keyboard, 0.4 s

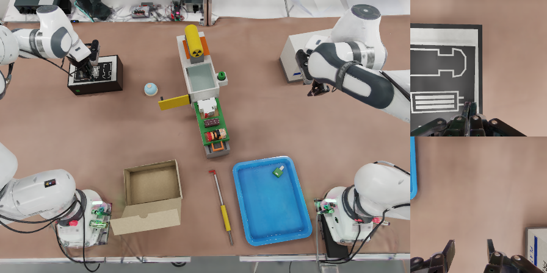R 383 800 497, 0 100 0, -19 0 98, 44. L -542 956 650, 1 99 -14, 11 -14 -98, 0. Camera 1053, -1 94 35, 100 1 0

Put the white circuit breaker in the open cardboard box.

R> x1 L> d17 r46 s6 e3 l1 z40
